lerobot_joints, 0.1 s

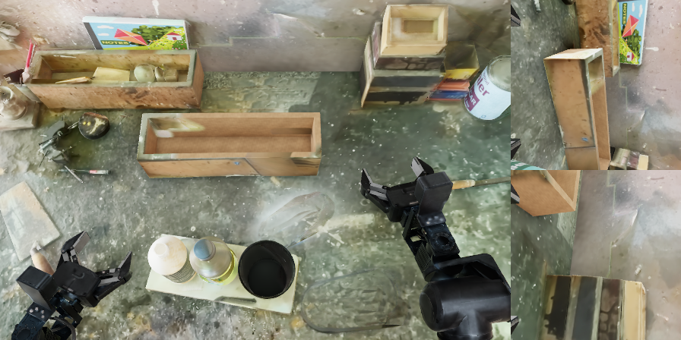R joints 14 -20 -2 -127 -20 36 2, 492 -236 120, 93 22 -28, 23 -97 -1, 100. L joints 48 18 27 -135 27 17 -29, 332 311 114, 88 -38 -27, -38 -92 5, 99. Camera 149 -1 891, 39 4 -92, 1 -100 -4
{"right_j1.pos": 14.0, "right_j2.pos": -19.6, "right_j3.pos": -1.6, "right_j4.pos": -126.9, "right_j5.pos": -20.5, "right_j6.pos": 36.0, "right_j7.pos": 2.4, "right_grip.pos": 94, "left_j1.pos": 47.9, "left_j2.pos": 17.8, "left_j3.pos": 27.3, "left_j4.pos": -135.0, "left_j5.pos": 26.6, "left_j6.pos": 17.0, "left_j7.pos": -29.3, "left_grip.pos": 93}

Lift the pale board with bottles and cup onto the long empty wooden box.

{"right_j1.pos": 19.0, "right_j2.pos": -20.3, "right_j3.pos": -2.9, "right_j4.pos": -129.1, "right_j5.pos": -20.9, "right_j6.pos": 33.8, "right_j7.pos": 3.9, "right_grip.pos": 89, "left_j1.pos": 49.3, "left_j2.pos": 19.5, "left_j3.pos": 27.3, "left_j4.pos": -133.8, "left_j5.pos": 28.1, "left_j6.pos": 15.1, "left_j7.pos": -30.3, "left_grip.pos": 92}
